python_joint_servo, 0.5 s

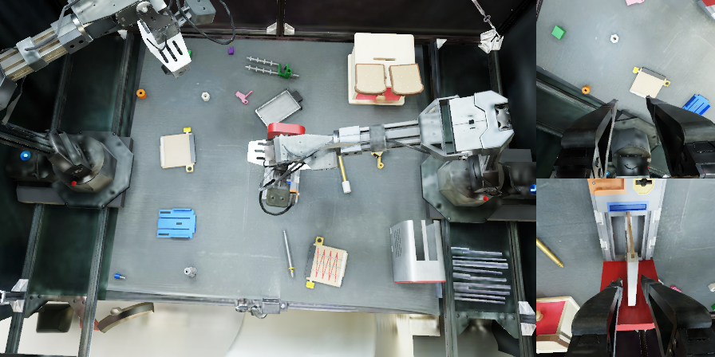R joints 3 22 -5 -15 75 -77, 33 -19 114, 26 -3 -96, 8 100 0, 19. L joints 34 -12 10 1 87 -2, 174 226 254, 4 -6 -100, -82 -57 0, 31. Camera -277 1 1035, 26 2 -97, 4 -100 -1
right.servo_j([0.047, 0.387, -0.094, -0.267, 1.310, -1.342])
right.gripper.move(0.019)
left.servo_j([0.598, -0.216, 0.179, 0.013, 1.524, -0.029])
left.gripper.move(0.031)

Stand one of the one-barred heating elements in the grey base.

right.servo_j([0.104, 0.340, -0.186, -0.234, 1.439, -1.334])
left.gripper.move(0.032)
